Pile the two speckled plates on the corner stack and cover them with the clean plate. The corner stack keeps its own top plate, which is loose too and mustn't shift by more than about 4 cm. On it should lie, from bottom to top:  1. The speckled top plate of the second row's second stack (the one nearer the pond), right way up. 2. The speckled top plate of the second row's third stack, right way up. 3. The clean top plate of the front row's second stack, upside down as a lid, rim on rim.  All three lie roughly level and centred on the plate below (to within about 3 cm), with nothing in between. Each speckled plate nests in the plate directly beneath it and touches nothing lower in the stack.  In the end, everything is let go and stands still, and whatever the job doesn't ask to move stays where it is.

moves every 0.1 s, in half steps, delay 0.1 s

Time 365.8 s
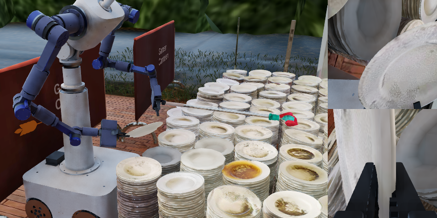C520 R450702704594521526502575434004e333631637 L490689761514559420511419442064e397628841

R484450427420486474497e430462496
R482460432426488478497e440464494
R481468443439488484497e451468494
R486474456454492489497e464474494
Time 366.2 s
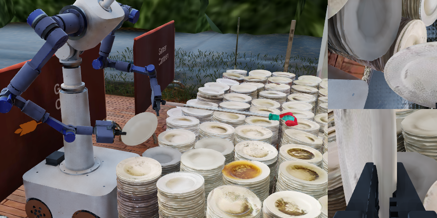C520 R446690687595518526523518404004e318622636 L490689761514559420511419442064e397628841

R492486473472496493497e480486497
R497494491490498497497e494494500
hold
hold
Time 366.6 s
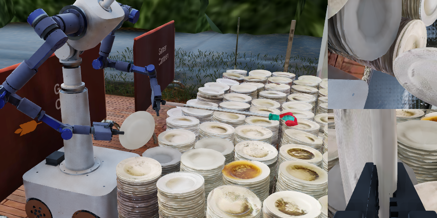C520 R444688683595518526526499404004e313619635 L490689761514559420511419442064e397628841

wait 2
R503500497495500498497e501502502
R507504485485498493497e504504505
R512510470469498486497e510508509
R520512455454498478497e514512516
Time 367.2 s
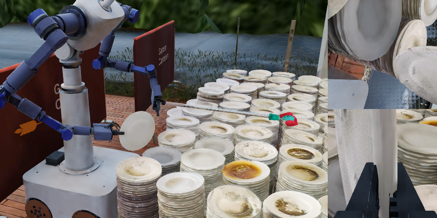C520 R445688681595517525527489404004e314620636 L490689761514559420511419442064e397628841

R521514446444498476497e518514519
R519518442435496473497e521516522
R515520441430496472497e524518525
R510522441427496473497e526518525
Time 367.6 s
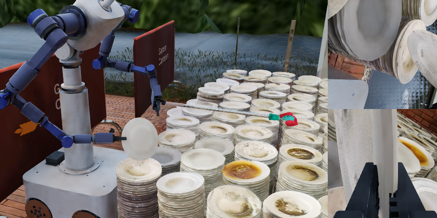C520 R449692669597508523523444421004e318623640 L490689761514559420511419442064e397628841

R504524445427496475497e526518525
R499526449430496477497e528516524
R493526458435494479497e527516522
R489524464440494481497e526514520
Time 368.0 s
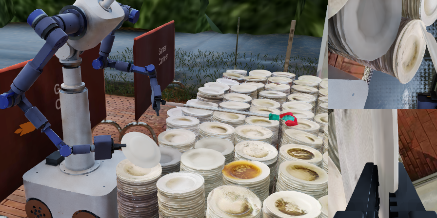C520 R449696659597503523513410458004e323626645 L490689761514559420511419442064e397628841

R485522471448496485497e523512517
R486520479459496487497e518510515
R489516487471498491497e517508511
R495508491483500495497e509504507
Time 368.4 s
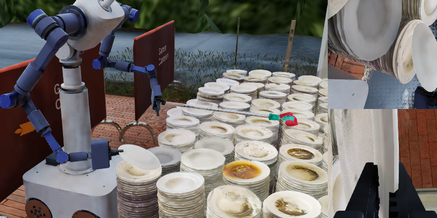C520 R446701653596501527502400499004e328629648 L490689761514559420511419442064e397628841

R499502496495500498497e503502503
hold
hold
hold
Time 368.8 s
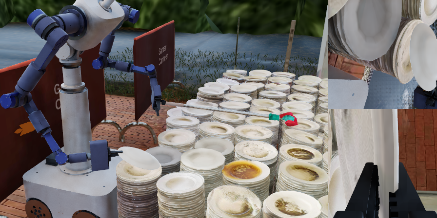C520 R446702652596501527500400503004e329630649 L490689761514559420511419442064e397628841

hold
R503510501
R506520504
R505520502
R503518501
R498512501499500509521
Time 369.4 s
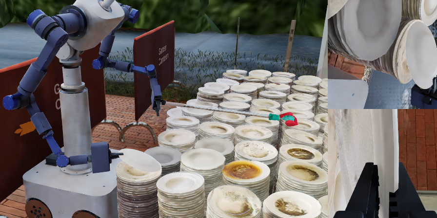C520 R446705652596501527500400503004e331631649 L490689761514559420511419442064e397628841

R496504501496500518521
R492510503494500524528
R494518500492500526514
R496524499491500529516
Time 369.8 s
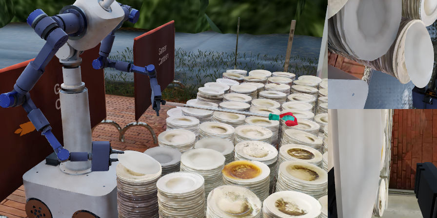C520 R447707652596514526513401506035e326628649 L490689761514559420511419442064e397628841

R496524501490498531511
R498526501490498531515
R500528500490500531510
R501526502489500529513
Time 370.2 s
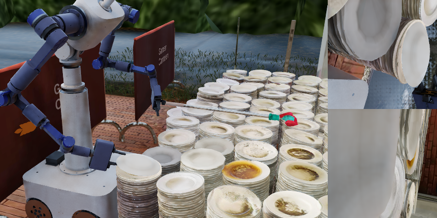C520 R447712652589537525536407511056e320624639 L490689761514559420511419442064e397628841

R503522501489498528509
R504518501491498522513
R503516503492498520509
R496504495495496510500e566486376
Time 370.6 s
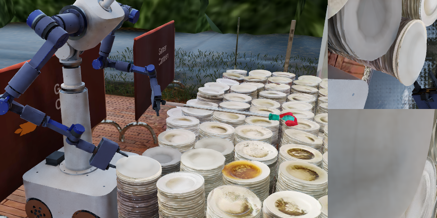C520 R447717654581554522551416515073e323623615 L490689761514559420511419442064e397628841

R483498483e496488478
R474496492
R474494492
R483498495
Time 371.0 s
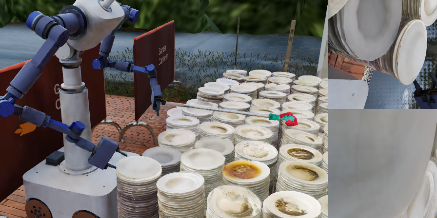C520 R445716653579557522555418517076e329620600 L490689761514559420511419442064e397628841

R485496495
R480494492
R481496494
R483492493498500501506
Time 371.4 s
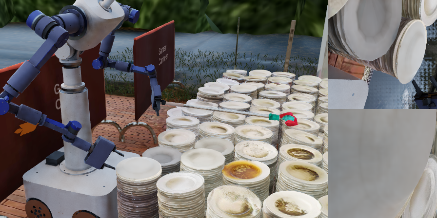C520 R441715652579557522555418517076e324618601 L490689761514559420511419442064e397628841

R480486492498500501506
R478484493
R476484494e475482501
R476484492e473482501
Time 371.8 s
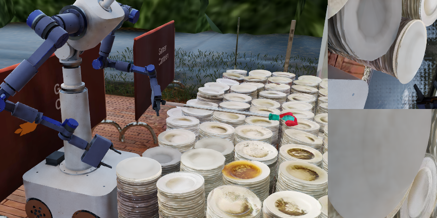C520 R437712651579558523555418518081e321615599 L490689761514559420511419442064e397628841

R476484492
R481488494
R490494497
hold
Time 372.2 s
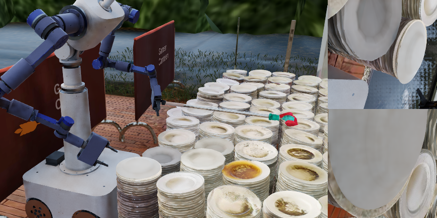C520 R433709649579558522555418518081e317612599 L490689761514559420511419442064e397628841

hold
hold
hold
hold
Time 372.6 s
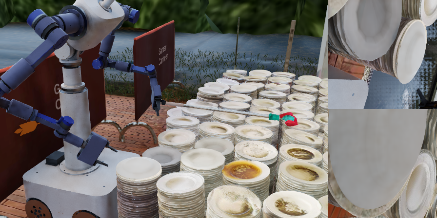C520 R433709649579558522555418518081e317612599 L490689761514559420511419442064e397628841

hold
hold
hold
hold
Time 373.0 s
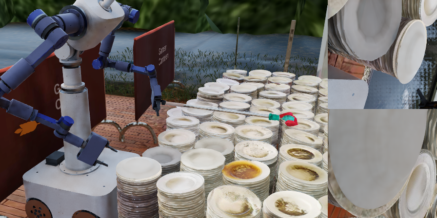C520 R433709649579558522555418518081e317611599 L490689761514559420511419442064e397628841

hold
hold
hold
hold
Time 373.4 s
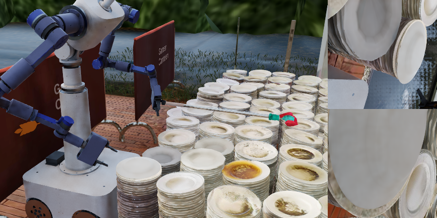C520 R433709649579558522555418518081e317611599 L490689761514559420511419442064e397628841

done
